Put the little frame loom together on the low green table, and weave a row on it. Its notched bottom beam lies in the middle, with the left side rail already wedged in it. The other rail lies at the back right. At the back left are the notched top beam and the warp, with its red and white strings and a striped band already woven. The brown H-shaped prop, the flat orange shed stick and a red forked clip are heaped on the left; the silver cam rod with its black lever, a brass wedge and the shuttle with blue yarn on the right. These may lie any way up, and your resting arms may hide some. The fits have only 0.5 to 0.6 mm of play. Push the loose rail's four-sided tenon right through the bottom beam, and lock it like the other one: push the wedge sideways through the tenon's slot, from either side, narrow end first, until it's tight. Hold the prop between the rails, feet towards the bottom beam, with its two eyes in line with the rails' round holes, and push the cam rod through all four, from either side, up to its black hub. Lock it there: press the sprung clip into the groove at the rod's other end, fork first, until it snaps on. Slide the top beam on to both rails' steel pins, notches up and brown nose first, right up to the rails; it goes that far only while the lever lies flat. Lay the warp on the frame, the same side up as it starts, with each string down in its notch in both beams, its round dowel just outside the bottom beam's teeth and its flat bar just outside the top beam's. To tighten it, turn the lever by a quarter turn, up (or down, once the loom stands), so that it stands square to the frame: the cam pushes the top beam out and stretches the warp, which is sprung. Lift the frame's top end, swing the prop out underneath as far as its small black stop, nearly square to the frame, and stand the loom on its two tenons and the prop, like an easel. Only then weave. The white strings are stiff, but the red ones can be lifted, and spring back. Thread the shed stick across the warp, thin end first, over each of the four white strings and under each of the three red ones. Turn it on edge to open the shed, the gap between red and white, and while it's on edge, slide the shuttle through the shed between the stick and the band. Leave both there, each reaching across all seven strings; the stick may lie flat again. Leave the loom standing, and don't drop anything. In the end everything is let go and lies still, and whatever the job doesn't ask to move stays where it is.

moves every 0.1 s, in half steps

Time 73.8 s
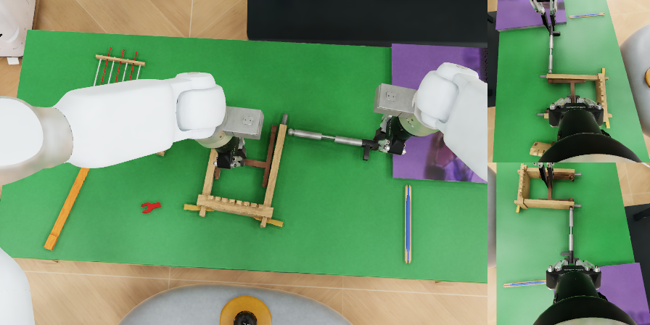C575 R566802338481598502516501599016e592659278 L502801330525597496483500401011e427668295

R486502499
R486502501
R486502501
R486500501
R486500501
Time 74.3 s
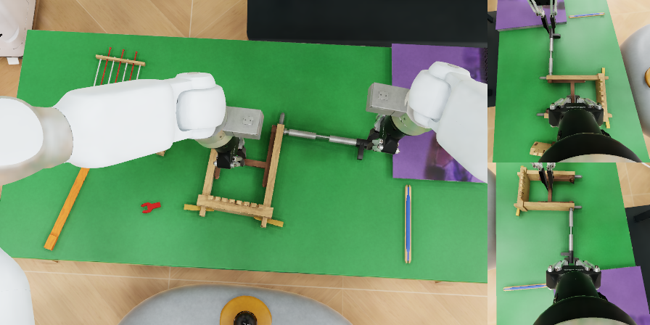C575 R563802338481598502516501599016e591660278 L502801330525597496483500401011e427668295

R482500502
R478500502
R482500502
R486502501
R486502501
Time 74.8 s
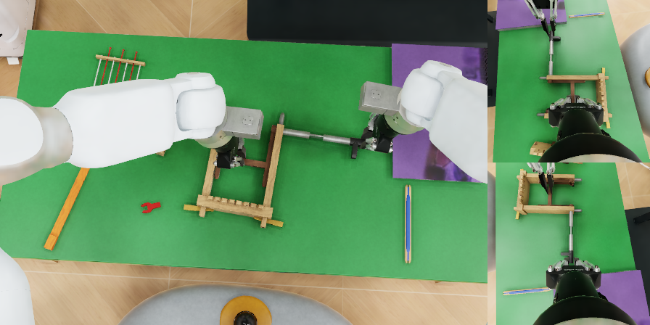C575 R560802339481598502516501599016e589660279 L502801330524597496483500401011e426668295

R488500501
R488500501
R484500502
R486500501
R490500501
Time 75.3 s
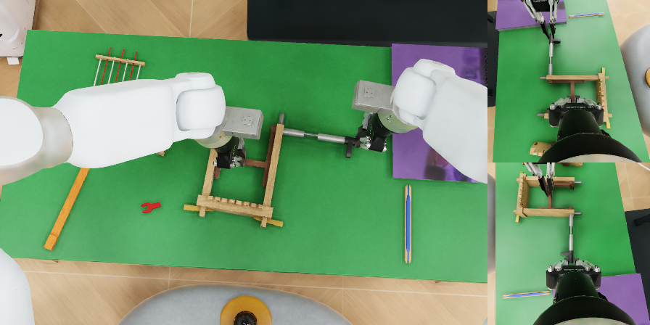C575 R558802339481598502516501599016e588660280 L502801330525597496483500401011e426668295

hold
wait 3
R482502502
R468502505
R455500509
R451500509
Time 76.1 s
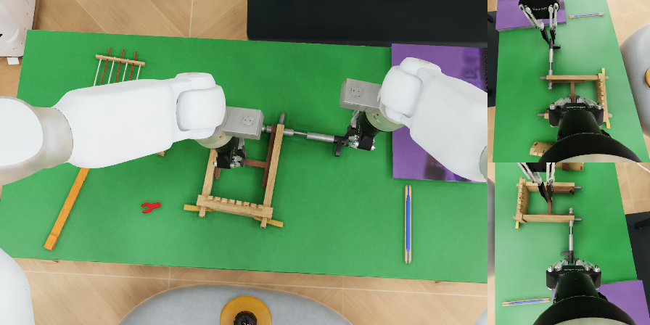C575 R551802340481598502516501599016e586661281 L502801330525597496483500401011e426668295

R449498509
R451498509e490516505
R459500508e496518502
R464500506
R474500505
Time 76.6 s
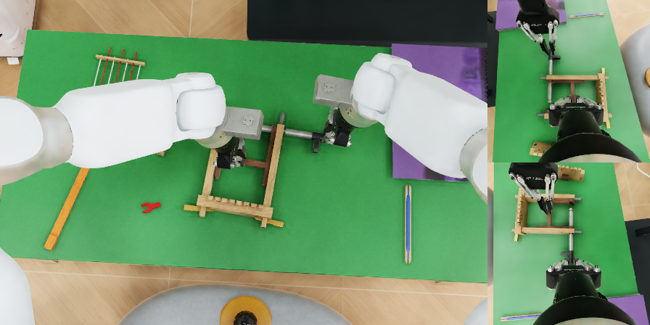C575 R542802342481598502516501599016e583663282 L502801330525597496483500401011e426668295

R474498505
R484500504
R486500503e504512500
R486500503e506514497
R488500503
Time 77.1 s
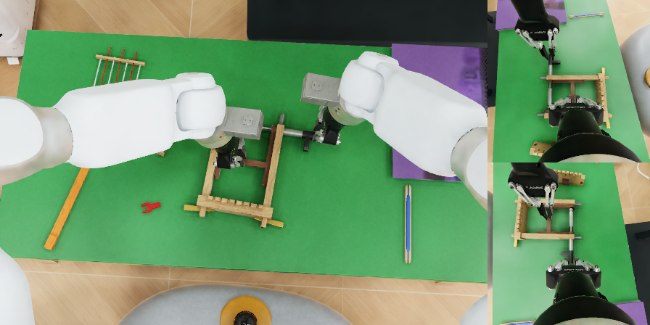C575 R537802343481598502516501599016e581665283 L502801330525597496483500401011e426668295

R492500503
R488498503
R488498503
R484498504
R480498502e504512500
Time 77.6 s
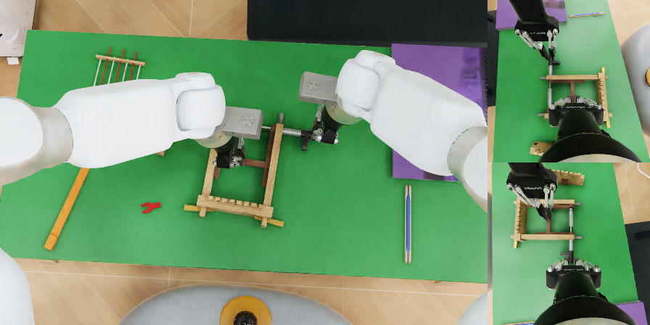C575 R536802343482598502516501599016e581665283 L501801330524597496483500401011e426668295

R482498502e506512497
R484498500
R488498499
R490498501
R490498501
R490496501
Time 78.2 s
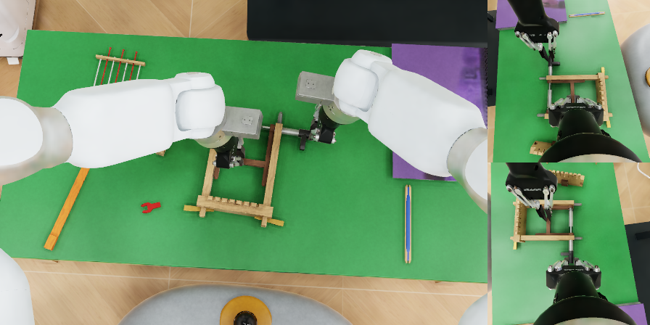C575 R535802343482598502516501599016e581667283 L501801330524597496483500401011e426668295

R490496499
R492498499
R492498501
R492496501
R492496501
R492498501
R492498501
R494498501
R498498500
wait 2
R504500500
R508502501 L492504503
R508502499 L492504503
R508502499 L494502503
R506502501 L494502503
R506502501 L494502503
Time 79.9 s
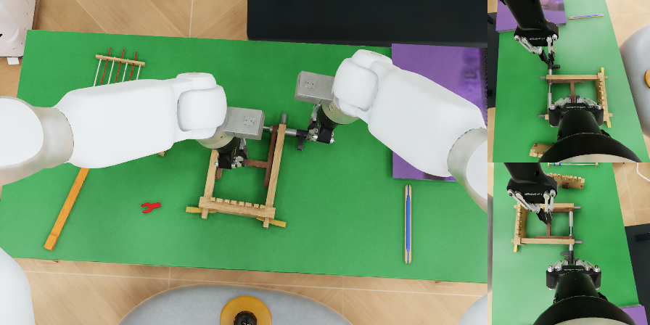C575 R534802343480598502516501599016e582667283 L502801330525597496483500402011e427668295

R504502502 L496502502
hold
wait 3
L498500500500500500514
L500500500500500500511
L500500500500500500509
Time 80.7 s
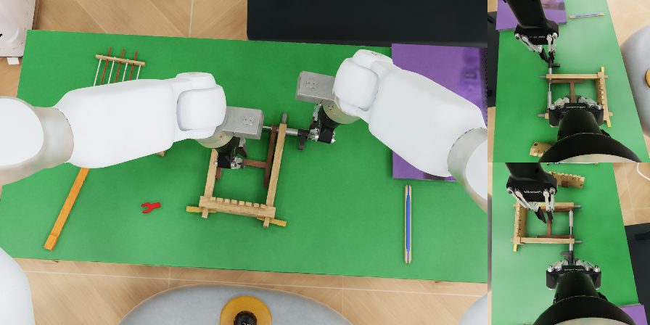C575 R534802344481598502516501599016e582667283 L502801330525597496483500401020e427668295

hold
hold
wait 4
L498484500
R500500500 L496470500
R500500502498498502490 L487458509
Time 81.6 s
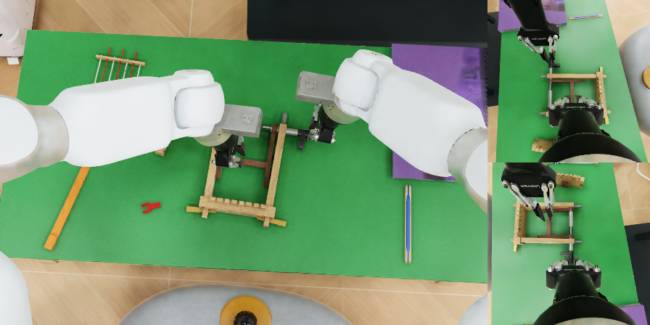C575 R534802344481598502516501599016e581667283 L501798330524597496483500401021e425666295

R500500504496494504490 L479456514
R500500504496494502490 L461470532
R500500500 L448486544
Re510508495 L456498537
Re514510495 L456498539
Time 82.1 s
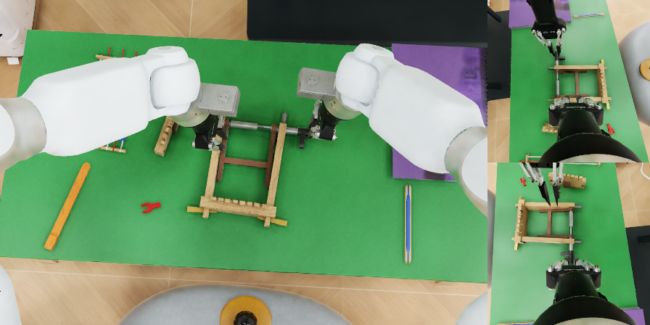C575 R534802344480598500513503599016e581669283 L492793337525597496483500401021e421662294

L450496541
L454498541e479510494
L465506534e485518495
L477512527
L488524519
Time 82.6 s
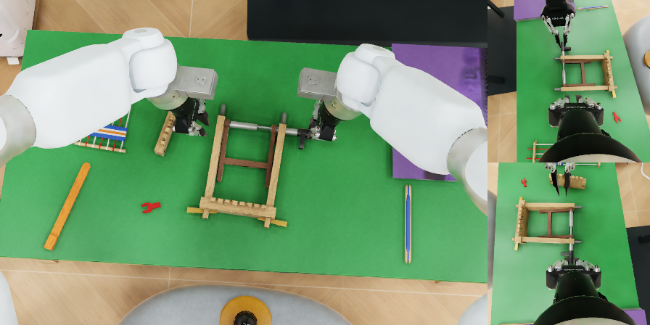C575 R534802344479598500513503599016e582669283 L483795345525597496483500401021e419665293

L501532510
L516532498
Re510508495 L518522498
R496500500e508510495 L516510500
R490500501 L518506500
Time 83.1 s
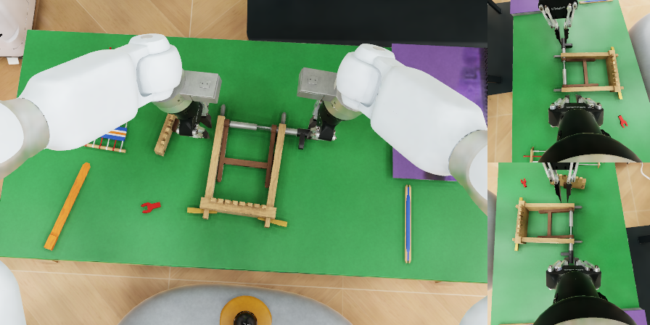C575 R534802344479598500513503599016e583671282 L485800345524597496483500401021e421669294

R484500502 L512502501
R478500504 L508500499
R474500505502502500490 L504498502
R478500504 L504498502
R478498502 L506498499
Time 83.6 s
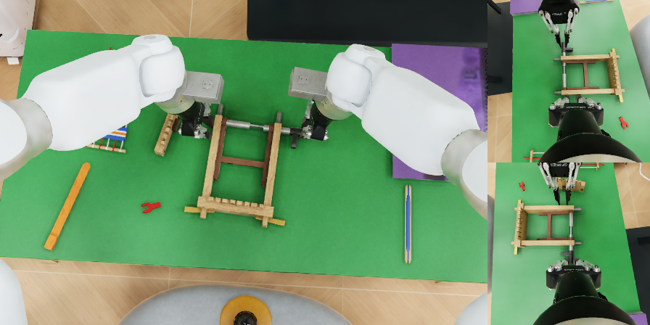C575 R530802344479598500515503599016e581671283 L485801345524597496483500401021e422670294

R484498502 L506498499
R484498502 L504498500
R484500502
R482500504e498514500
R488500503e500512498
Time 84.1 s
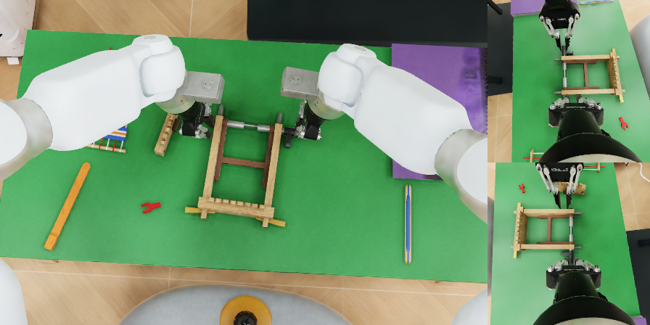C575 R528802345480598500514502599016e580672283 L486801345524597496483500401021e422670294

R492500501
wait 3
R498498500
hold
hold
L496484500
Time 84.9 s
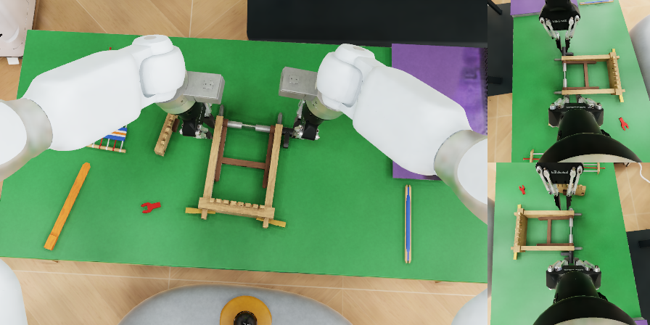C575 R527802344479598500514503599016e580673283 L486801345525597496483500401021e422670294

L490468501
L478466484500494504500
L468474463501490508500
L454490428499484512500
L442500405500478518500
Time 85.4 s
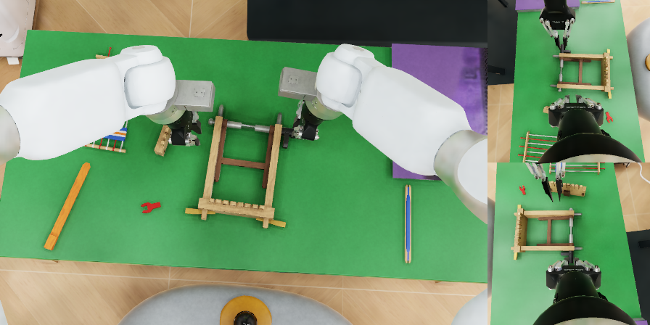C575 R526802344479598500514503599016e580673283 L478794337519598500494501400021e413662291

L432506388498476520500
L435504382496476519500
L435504392496478519500
L439504400496480517500
L456502426497486512500e510452499
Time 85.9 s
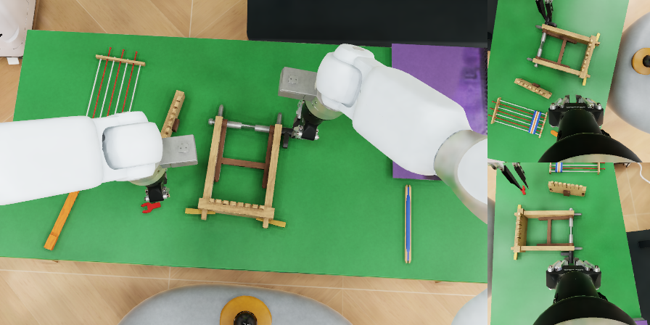C575 R526802344479598500514503599016e580673283 L464795315505600501514500401021e401658284

L456502448497492512500e519456504
L475502476499496506500
L489502491
L496502498
L496502500
L496502500
L496502500
L496502498
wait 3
L498510500500496500500
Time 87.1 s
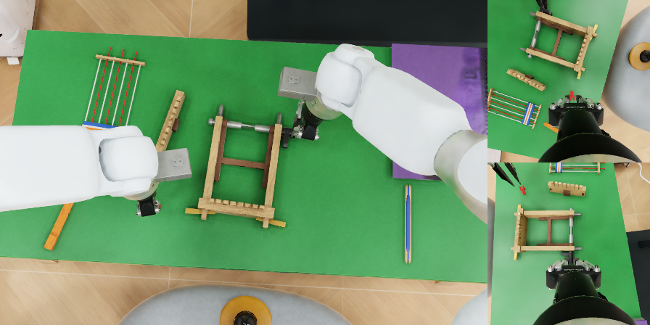C575 R526802344479598500514503599016e580673283 L459795308500600500519500402021e403653285

L496522502500490500500
L498530500500490500500e526506515
L498532502500490500500e536498520
L496526502
L494518505
